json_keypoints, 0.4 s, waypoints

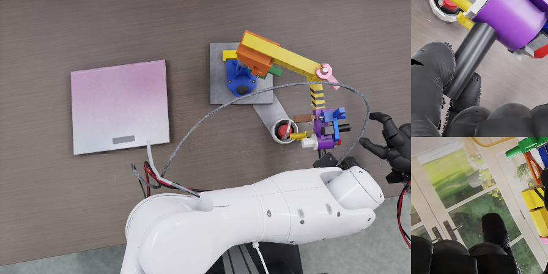R 383 -330 191, 44 88 -18, -89 40 -24, 41, tips 3 -115 199, 8 -171 195, -2 -123 118, 10 -123 107, 23 -120 99. L 314 -204 214, 40 45 -80, -4 -86 -50, 13, tips -15 129 193, -17 151 191, -27 122 117, -12 121 111, 6 120 104. Camera 347 50 1167, 8 -1 -100, -16 -99 0
{"right": {"points": [330.0, -435.0, 212.8, 410.4, -342.0, 198.1, 356.5, -317.6, 183.7], "thumb": [2.5, -115.1, 199.0], "index": [8.4, -171.4, 195.0], "middle": [-2.5, -122.6, 118.2], "ring": [10.1, -123.0, 107.3], "little": [23.4, -120.4, 98.9]}, "left": {"points": [266.6, -257.4, 309.8, 313.6, -218.0, 205.3, 315.0, -189.1, 222.2], "thumb": [-15.2, 129.0, 193.0], "index": [-17.2, 151.4, 191.3], "middle": [-27.4, 122.3, 116.5], "ring": [-11.8, 120.6, 111.4], "little": [6.1, 119.5, 103.6]}}

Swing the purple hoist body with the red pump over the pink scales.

{"right": {"points": [330.0, -434.9, 212.7, 411.2, -342.3, 198.3, 355.5, -317.1, 183.4], "thumb": [2.8, -115.0, 199.0], "index": [8.5, -171.1, 194.9], "little": [23.5, -120.3, 99.1]}, "left": {"points": [269.1, -248.8, 310.0, 317.9, -205.3, 208.9, 319.4, -188.0, 219.0], "thumb": [-15.6, 128.8, 193.2], "index": [-17.4, 151.7, 191.5], "middle": [-27.5, 122.3, 116.4]}}
